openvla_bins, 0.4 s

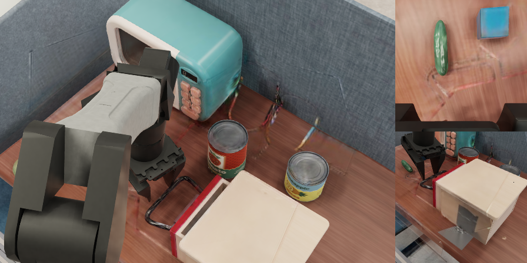R -62 92 915, -11 46 88, 79 -50 35, 38. Camera 849, 0 -55 -84

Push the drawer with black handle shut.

137 133 124 128 128 128 132
